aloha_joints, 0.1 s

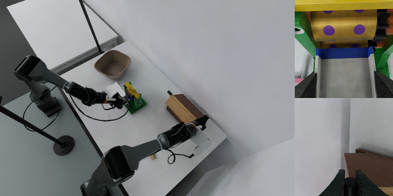R joints -8 119 -94 6 27 78, 561 -361 151, 72 -5 -69, -69 0 -72, 15. L joints -54 105 -66 56 38 -93, 348 25 95, 65 0 -76, 0 -100 0, 58. Camera 187 -437 902, 30 41 -86, 80 -60 -1
[-0.935, 1.833, -1.147, 0.970, 0.662, -1.628, 0.62, -0.139, 2.078, -1.646, 0.101, 0.480, 1.360, 0.16]

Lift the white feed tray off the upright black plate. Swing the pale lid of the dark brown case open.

[-0.936, 1.833, -1.146, 0.975, 0.662, -1.633, 0.50, -0.140, 2.070, -1.640, 0.101, 0.487, 1.359, 0.13]
